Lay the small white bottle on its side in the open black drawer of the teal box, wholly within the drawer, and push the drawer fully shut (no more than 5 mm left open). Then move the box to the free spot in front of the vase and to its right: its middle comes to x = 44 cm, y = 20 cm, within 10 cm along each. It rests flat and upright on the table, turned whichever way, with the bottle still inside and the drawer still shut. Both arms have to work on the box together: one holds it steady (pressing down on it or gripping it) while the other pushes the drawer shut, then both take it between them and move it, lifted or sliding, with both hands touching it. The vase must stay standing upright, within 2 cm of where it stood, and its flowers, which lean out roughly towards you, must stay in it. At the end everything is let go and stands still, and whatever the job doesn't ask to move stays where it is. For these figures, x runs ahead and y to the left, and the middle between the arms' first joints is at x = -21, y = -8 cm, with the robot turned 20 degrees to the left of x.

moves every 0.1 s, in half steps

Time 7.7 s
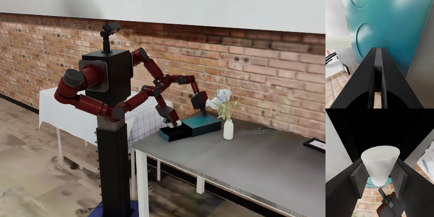C520 R516695703539587531439500579032e433655650 L573695746530579446461562569000e509653834

hold
R502508502
R502518502
R502538504
R502554506
R498548506 L500502500
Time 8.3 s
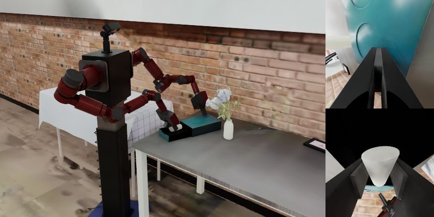C520 R517703704540587531439500579032e432656651 L573695745530579446461562569000e509653834

R498538504e498504492
R500530504e502502488
R502524496
R500518498
R498518498
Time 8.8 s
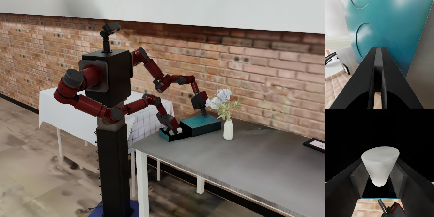C520 R517710705539587531439500579032e431656650 L573695745530579446461562569000e508653834

R498512500500500500521 L500502500
R498504500500500500521
R500500500500500500509e508496486
R500498500e510494484
R500488492
